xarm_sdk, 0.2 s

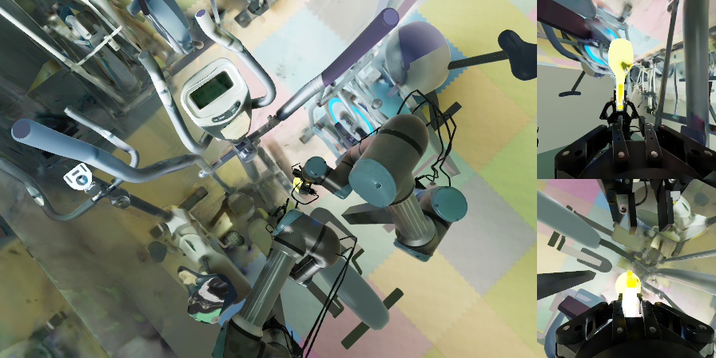R 380 -173 830, 0 0 -100, 91 43 0, 31. L 345 -53 882, 51 -86 -2, 86 51 -1, 37. Camera 342 92 2190, 11 -10 -99, -68 -74 0
right.set_servo_cartesian([379.7, -173.4, 830.0, 179.9, -0.1, 115.2])
right.set_gripper_position(300)
left.set_servo_cartesian([344.8, -52.7, 882.4, -147.1, 88.8, 153.9])
left.set_gripper_position(358)

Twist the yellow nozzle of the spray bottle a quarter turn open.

right.set_servo_cartesian([389.6, -185.9, 839.2, 180.3, -0.2, 118.8])
right.set_gripper_position(2)
left.set_servo_cartesian([330.2, -75.5, 873.1, -164.1, 89.8, 134.3])
left.set_gripper_position(352)
